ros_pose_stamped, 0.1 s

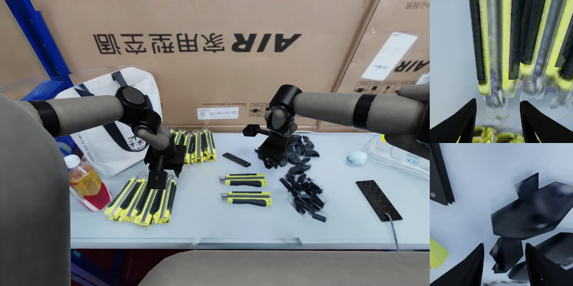R 506 -128 15, 0 -1 -100, 80 -60 0, 41. L 440 187 36, -1 0 -100, 5 100 0, 42. Base. Camera 66 60 550, 70 -1 -72, 0 -100 1
right_pose: {position: {x: 0.5057, y: -0.1282, z: 0.0151}, orientation: {x: 0.894, y: 0.448, z: -0.002, w: 0.002}}
right_gripper: {position: 0.0412}
left_pose: {position: {x: 0.4396, y: 0.1873, z: 0.0363}, orientation: {x: -0.023, y: -1.000, z: 0.001, w: 0.006}}
left_gripper: {position: 0.0422}
base: {forward: 0.0000, left: 0.0000, turn_left: 0.000}

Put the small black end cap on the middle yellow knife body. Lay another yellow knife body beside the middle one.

right_gripper: {position: 0.0403}
left_pose: {position: {x: 0.4408, y: 0.1873, z: 0.0363}, orientation: {x: -0.020, y: -1.000, z: 0.001, w: 0.004}}
left_gripper: {position: 0.0418}
base: {forward: -0.0001, left: -0.0002, turn_left: -0.001}
